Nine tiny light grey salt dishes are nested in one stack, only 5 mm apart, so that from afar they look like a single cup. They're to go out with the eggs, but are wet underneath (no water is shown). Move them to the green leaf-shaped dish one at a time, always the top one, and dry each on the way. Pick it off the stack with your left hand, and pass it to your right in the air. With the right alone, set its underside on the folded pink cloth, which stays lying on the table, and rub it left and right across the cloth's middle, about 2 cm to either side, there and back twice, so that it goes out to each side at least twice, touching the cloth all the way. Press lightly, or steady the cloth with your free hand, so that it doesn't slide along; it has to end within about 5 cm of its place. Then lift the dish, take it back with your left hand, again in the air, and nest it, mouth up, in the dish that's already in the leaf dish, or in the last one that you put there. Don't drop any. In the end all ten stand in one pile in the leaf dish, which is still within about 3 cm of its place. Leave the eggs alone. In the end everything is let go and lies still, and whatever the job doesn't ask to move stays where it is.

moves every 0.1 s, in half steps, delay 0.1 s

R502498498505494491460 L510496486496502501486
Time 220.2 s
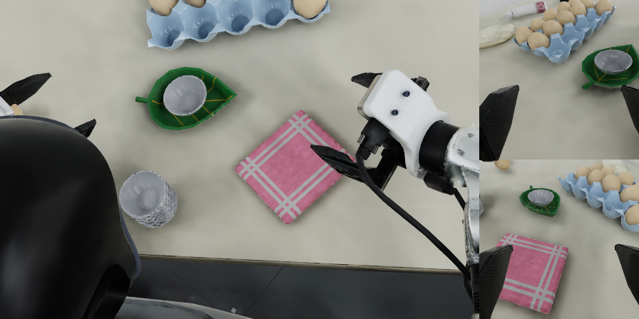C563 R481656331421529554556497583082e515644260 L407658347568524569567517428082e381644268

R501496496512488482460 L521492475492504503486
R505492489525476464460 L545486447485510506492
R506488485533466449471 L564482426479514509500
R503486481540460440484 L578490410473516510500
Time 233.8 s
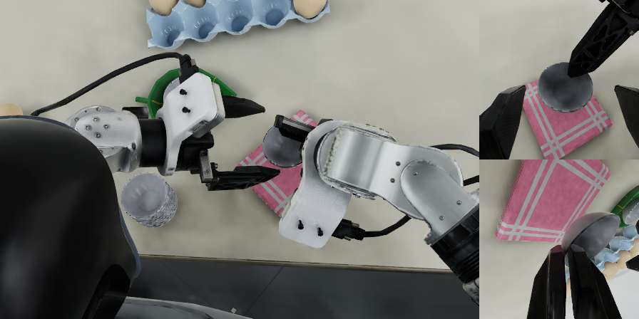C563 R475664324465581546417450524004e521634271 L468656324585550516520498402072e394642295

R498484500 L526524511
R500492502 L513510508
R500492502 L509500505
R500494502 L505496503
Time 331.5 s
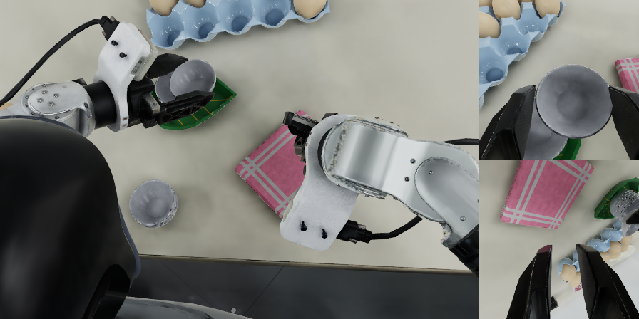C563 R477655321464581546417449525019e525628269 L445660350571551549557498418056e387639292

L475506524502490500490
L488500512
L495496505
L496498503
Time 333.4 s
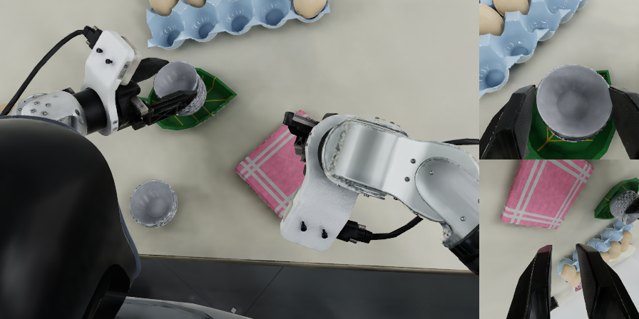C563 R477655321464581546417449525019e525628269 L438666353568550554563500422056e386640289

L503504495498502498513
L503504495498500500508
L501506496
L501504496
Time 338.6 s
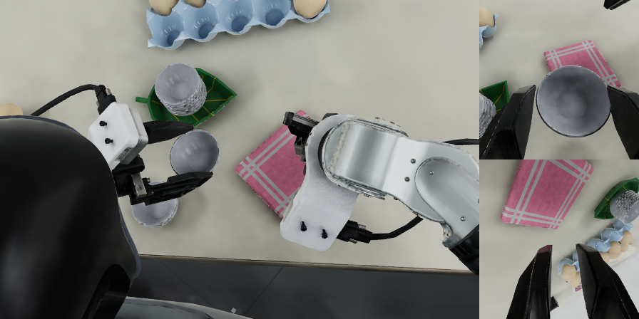C563 R477655321464581546417449525019e525628269 L449655323582546534536504407056e378637279

L607532515491522509490
L573526516495514509490
L546518514497510506490
L518512510
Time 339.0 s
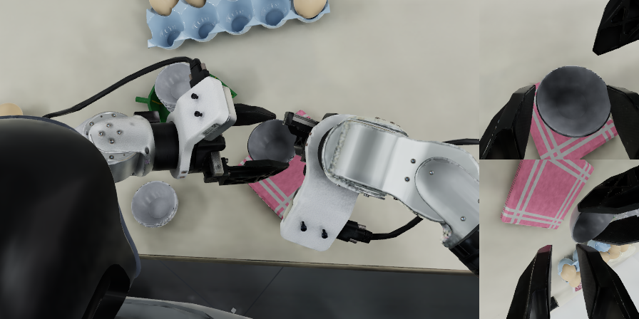C563 R477655321464581546417449525019e525628269 L470659324585550518521499402056e394641295

L507502509
L503494508
L503492508
L503490506
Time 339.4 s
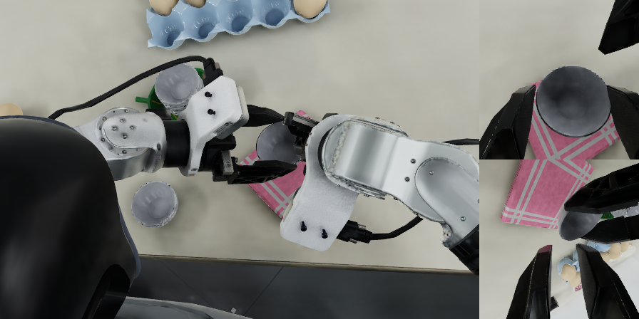C563 R477655321464581546417449525019e525628269 L471661325584551516520498402056e395641297

L503490506
L503492506
L503494504
L501496504
hold
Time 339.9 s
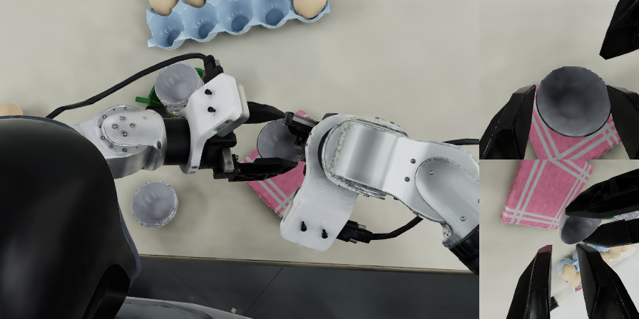C563 R477655321464581546417449525019e525628269 L472660325585551516519499402056e396641297

hold
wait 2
R497508505
R493514509
R488530516
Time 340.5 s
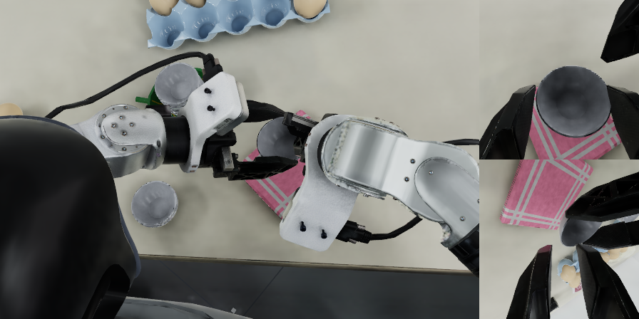C563 R476655321464581546418449525019e524629270 L472660326585550516520499402056e396641297

R485538520
R488534518
R492524513
R497512506502500500480
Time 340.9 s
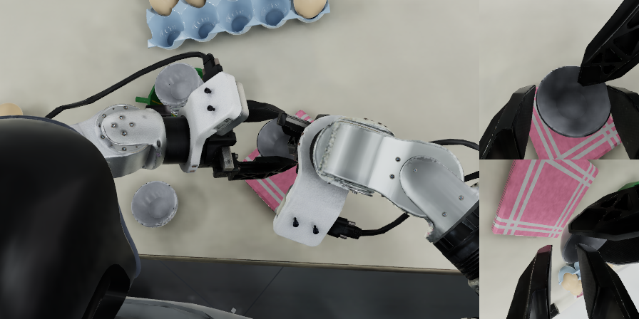C563 R474660324464581546418449525019e522632271 L472660326585550516520499402056e396641297

R497504505502498500480
R498502502502498500493
hold
hold
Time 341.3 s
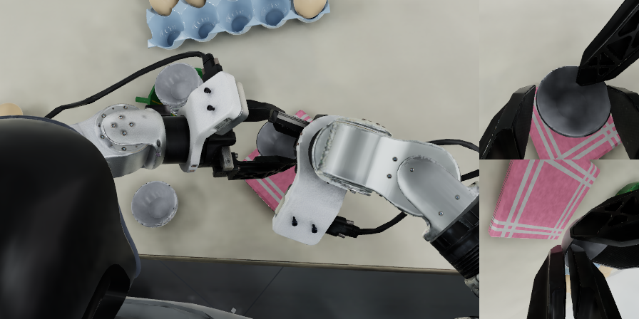C563 R474662325463581547418449525004e522633272 L472660326585551517520499402056e396641297

hold
L502500498500500500514
L502500498500500500513
L502500498500500500509
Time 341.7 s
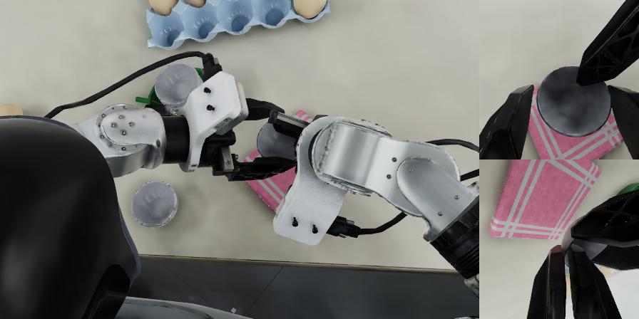C563 R474662325464581547417449524004e521633272 L472660326585551517520499402063e396641297

hold
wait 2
R500512500 L492494497
R500526498 L481488497
R500554498 L467474493
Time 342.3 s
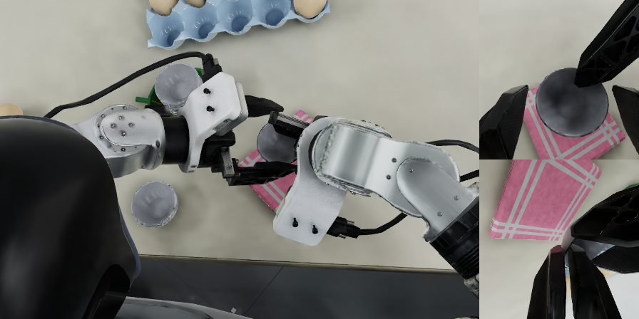C563 R474663325464581547418449524004e521633271 L471659326585551517520500402068e395641297

R500572498 L456468490
R500562500 L464472489
R502544500 L475480491
R492522501 L487490494
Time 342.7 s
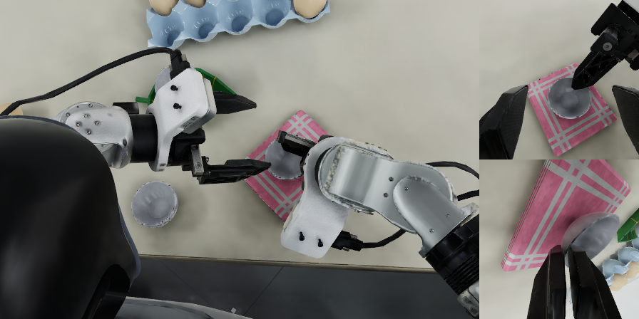C563 R474673324464581547418449524004e520637269 L465654325585551517520501402068e390638296

R482512501 L492498497
R477512497 L496502499
R477510493 L496504499
R477510493 L496504499
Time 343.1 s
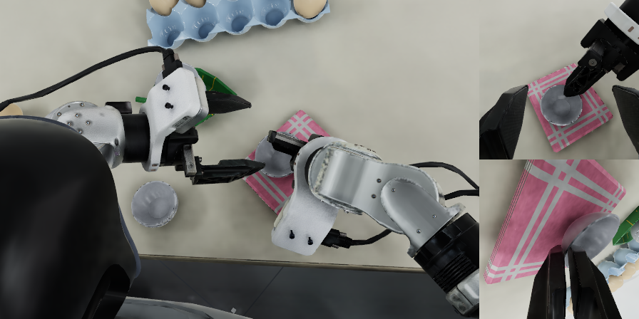C563 R471674326463579548418447523004e518639270 L464652324585550517520500402068e390638296

R479510491 L496504501
R503510490 L498504500
R526510486
R556510484
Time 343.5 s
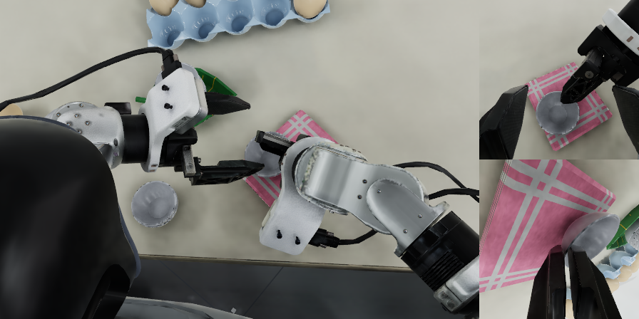C563 R468674326462579549418447523004e517639271 L464653324585550517520500402068e389638295

R576510483495502497496
R574510484494502497496
R563510485494502497496
R525510490
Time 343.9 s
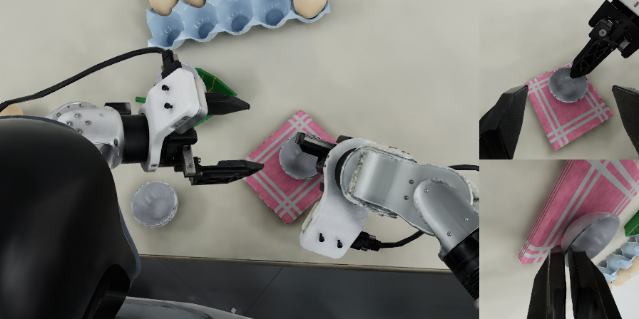C563 R479674325462579548418447523004e522635267 L464653324585551517520499402068e389638295

R493510495
R473510496
R467510495
R467510493
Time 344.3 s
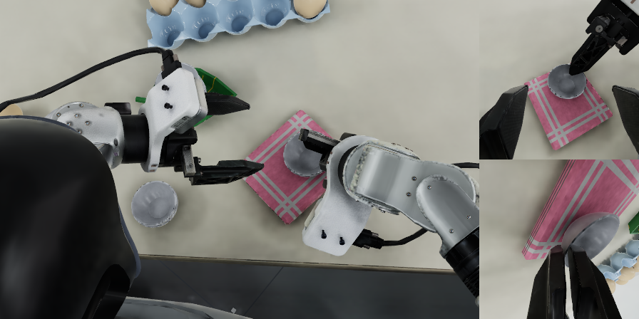C563 R479674325463579549418447524004e522634267 L464653324585551517520499402068e389638295

R467510493
R467510493
R465510493
R465510493
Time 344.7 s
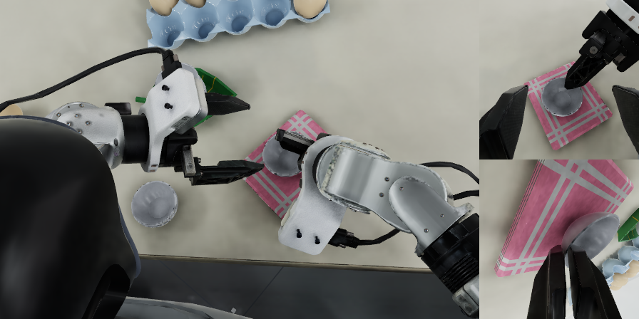C563 R472674326464580548418448525004e519638270 L464653324585551517520499402068e389638295

R467512493
R497512490
R524510486
R556510484
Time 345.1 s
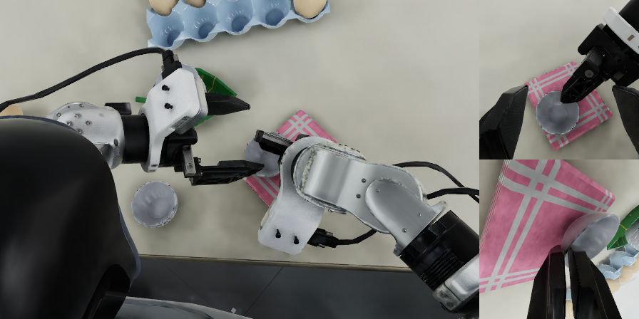C563 R467674326463579548419447524004e516640272 L464653324585551517520499402068e389638295

R576510483
R572510484
R563510485
R525510490
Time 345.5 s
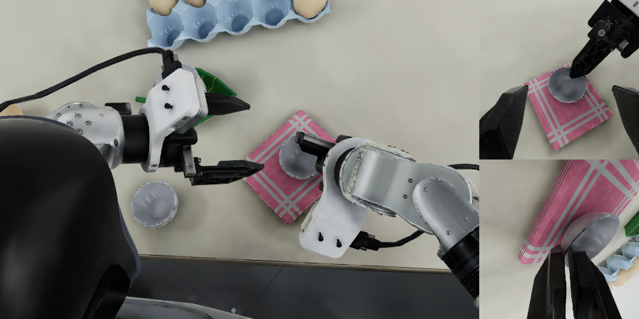C563 R479674325462579548418447523004e522634267 L464653324585551517520499402068e389638295

R495510495
R475510495
R469510494
R475496491
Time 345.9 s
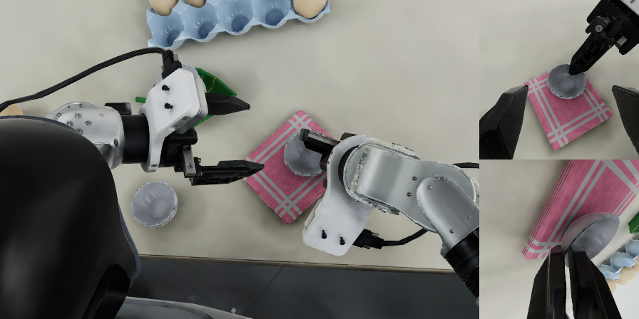C563 R478674325463579549419447525004e522634267 L464653324585551517520499402068e389638295

R482482490
R485452492 L508506503
R482426501 L517514504
R486432502 L534526509
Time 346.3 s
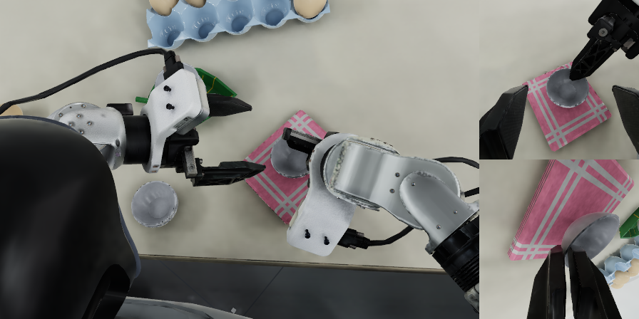C563 R475669325465581546417450525004e521635269 L464654324585551516520498402068e390638296

R490454499 L544532514
R496478499 L538528515
R498490500 L524522513
R500496498 L511508509
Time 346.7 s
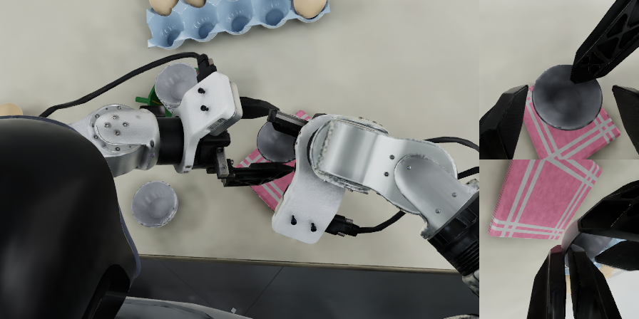C563 R474662325465581546417450525004e521633272 L471659325585551516519497402068e395641297

R500496500 L507500505
R500496500 L503496504
L505494503
L504494501
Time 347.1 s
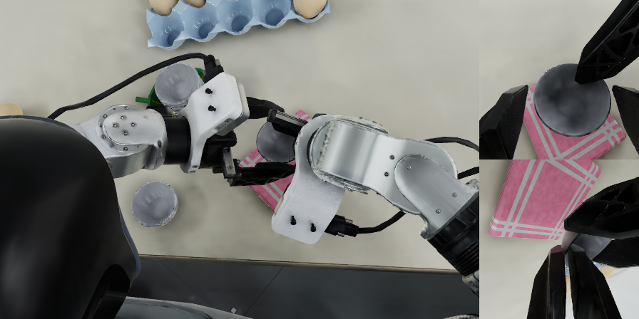C563 R474662325464581546417450525004e521633272 L471660326584551516520498402068e396641297

L502494502
L502496502
hold
hold
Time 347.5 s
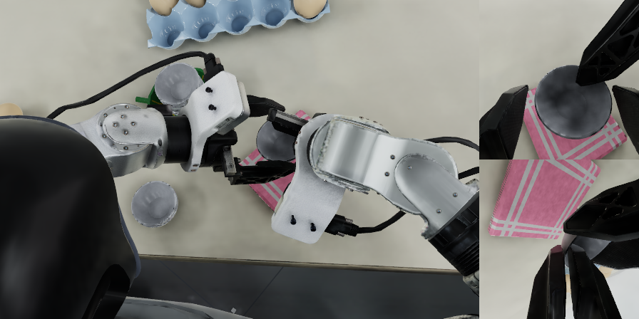C563 R474662325464581546417449525004e521633272 L472660326585551516520499402068e396641297

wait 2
L500502500
L498502500
L498502500500500498477
L498502500500500498477
L498504500500500500488
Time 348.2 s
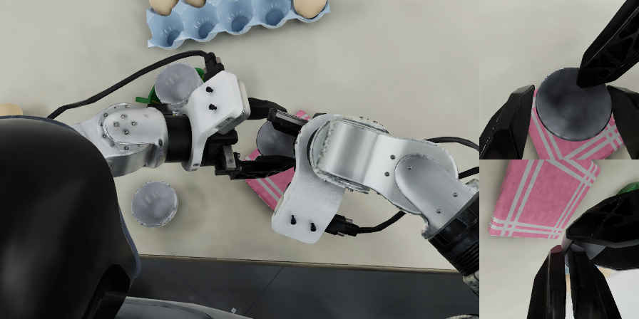C563 R474662325464581546417449525004e521633272 L472660326585550517520499402057e396641297

L498504498500500500490
L498504500498500500490
L498504500498500500490
R500500500500498500516 L498504498
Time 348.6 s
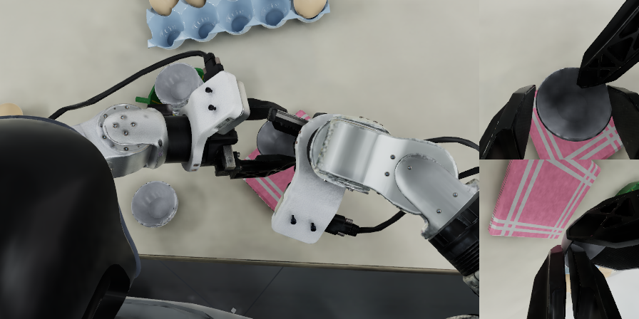C563 R474662325464581546417449525004e521633272 L472660326585549517520500402056e396641297

R500500500500498500517 L498504498
R500500500500500500512
hold
hold
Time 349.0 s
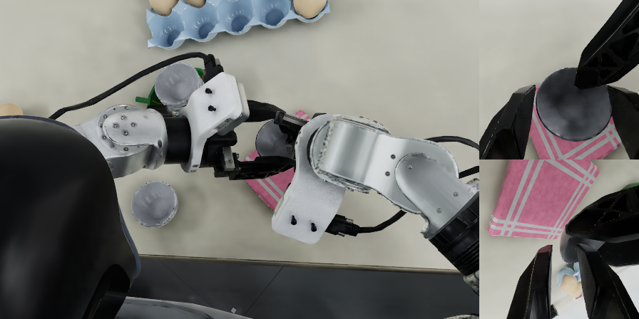C563 R474661325464581546417449525019e521632272 L472660326585550516520499402056e396641297

hold
hold
R507486491
R514470482
R515462476 L486496514500494500490
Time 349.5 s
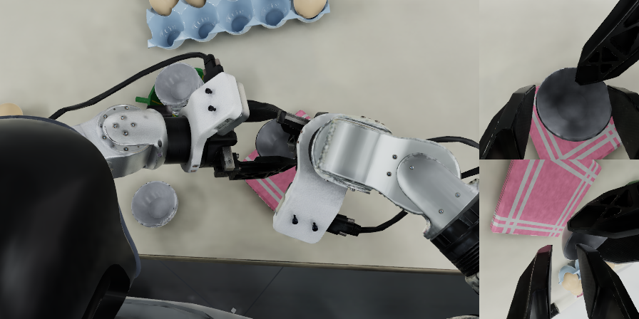C563 R475660324465581547417450525019e522632272 L472660326585550516520499402056e395641297

R511464478 L473494526500488500490
R504478487 L439492555500474500490
R501490494 L416490574500464500490
L400490591500456498490
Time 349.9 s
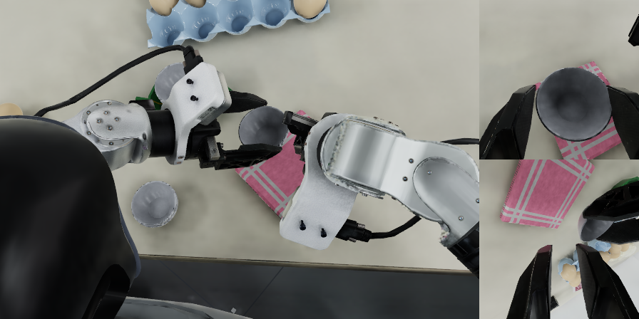C563 R477655321465581547417450525019e524629270 L465660332582551525529499404056e393640295

L400488595501456496490
L405492588502458498490
L410496581502462498490
L436502560500472498490
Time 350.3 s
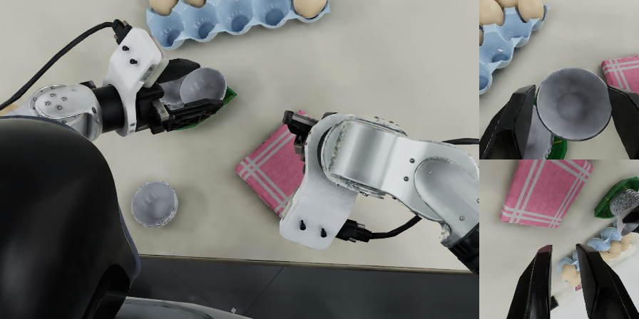C563 R477655321464581547417449525019e524628270 L448660347573551545553499415056e387639293

L453506543500480500490
L475504522502488500490
L486498512502494500490
L493496507
